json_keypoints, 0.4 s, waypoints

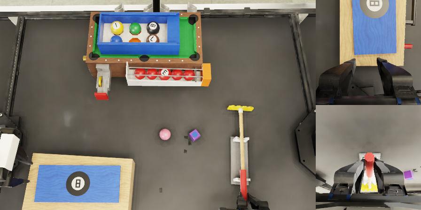R -132 -205 39, 50 -3 -86, 7 100 1, 13. L -69 295 118, -11 -45 -89, -99 5 10, 34. Camera -144 -2 782, 33 0 -95, -1 -100 -1
{"right": {"points": [-192.3, -201.5, 142.8, -132.9, -220.8, 39.1, -130.5, -188.3, 39.5]}, "left": {"points": [-55.1, 348.8, 224.5, -95.8, 296.4, 120.9, -41.9, 293.5, 115.4]}}

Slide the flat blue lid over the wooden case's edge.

{"right": {"points": [-192.5, -201.6, 142.9, -132.6, -214.5, 39.2, -131.2, -194.6, 39.5]}, "left": {"points": [-92.4, 318.9, 225.0, -120.3, 305.6, 105.9, -66.3, 304.7, 105.6]}}
